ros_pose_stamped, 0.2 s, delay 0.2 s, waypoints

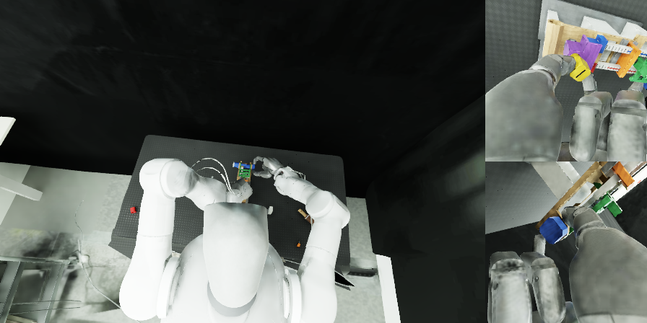R 557 -51 110, 3 71 -71, -100 7 2, 37, tips -45 -74 198, -41 -116 197, -21 -77 97, -3 -80 91, 17 -87 79. L 388 3 154, 17 18 -97, 85 -52 6, 16, tips -41 88 191, -40 111 192, -20 80 100, 0 82 92, 19 85 84. Camera 52 -12 1242, 43 2 -90, 10 -99 2
right_pose: {position: {x: 0.5570, y: -0.0508, z: 0.1101}, orientation: {x: -0.627, y: 0.678, z: 0.268, w: 0.274}}
right_gripper: {position: 0.0368}
right_thumb: {thumb_x: -0.0448, thumb_y: -0.0735, thumb_z: 0.1982}
right_index: {index_x: -0.0407, index_y: -0.1165, index_z: 0.1966}
right_middle: {middle_x: -0.0213, middle_y: -0.0767, middle_z: 0.0972}
right_ring: {ring_x: -0.0029, ring_y: -0.0801, ring_z: 0.0914}
right_little: {little_x: 0.0171, little_y: -0.0868, little_z: 0.0793}
left_pose: {position: {x: 0.3878, y: 0.0034, z: 0.1540}, orientation: {x: -0.862, y: -0.490, z: -0.122, w: 0.037}}
left_gripper: {position: 0.0161}
left_thumb: {thumb_x: -0.0414, thumb_y: 0.0881, thumb_z: 0.1914}
left_index: {index_x: -0.0404, index_y: 0.1111, index_z: 0.1923}
left_middle: {middle_x: -0.0203, middle_y: 0.0796, middle_z: 0.1004}
left_ring: {ring_x: -0.0001, ring_y: 0.0819, ring_z: 0.0915}
left_little: {little_x: 0.0190, little_y: 0.0853, little_z: 0.0840}

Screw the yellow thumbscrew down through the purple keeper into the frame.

right_pose: {position: {x: 0.5577, y: -0.0489, z: 0.1111}, orientation: {x: -0.626, y: 0.681, z: 0.266, w: 0.272}}
right_gripper: {position: 0.0282}
right_thumb: {thumb_x: -0.0429, thumb_y: -0.0777, thumb_z: 0.1967}
right_index: {index_x: -0.0396, index_y: -0.1137, index_z: 0.1958}
right_middle: {middle_x: -0.0214, middle_y: -0.0768, middle_z: 0.0970}
left_pose: {position: {x: 0.3874, y: 0.0033, z: 0.1536}, orientation: {x: -0.863, y: -0.490, z: -0.118, w: 0.042}}
left_gripper: {position: 0.0000}
left_thumb: {thumb_x: -0.0414, thumb_y: 0.0879, thumb_z: 0.1915}
left_ring: {ring_x: 0.0000, ring_y: 0.0819, ring_z: 0.0916}
left_little: {little_x: 0.0189, little_y: 0.0854, little_z: 0.0839}
